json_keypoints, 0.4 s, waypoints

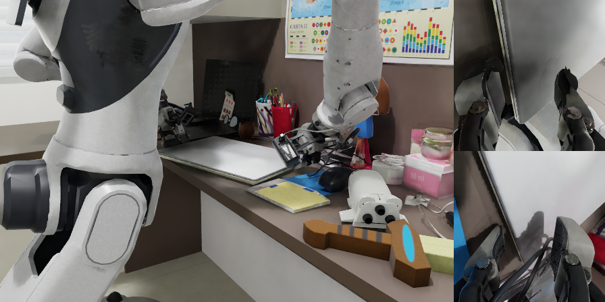R 385 -112 31, -8 67 -74, -9 73 67, 46. L 205 194 32, 19 -64 -74, 21 -71 67, 46. Camera -280 -885 337, 50 82 -27, 86 -52 0
{"right": {"points": [395.2, -191.9, 119.7, 388.2, -136.0, 8.8, 382.4, -87.7, 53.1]}, "left": {"points": [182.1, 270.7, 120.9, 212.1, 170.6, 53.5, 198.4, 217.4, 9.7]}}

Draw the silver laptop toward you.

{"right": {"points": [391.2, -179.5, 120.0, 383.8, -123.8, 9.1, 377.8, -75.8, 52.8]}, "left": {"points": [184.4, 259.6, 120.9, 214.9, 159.7, 53.4, 201.0, 206.3, 9.8]}}
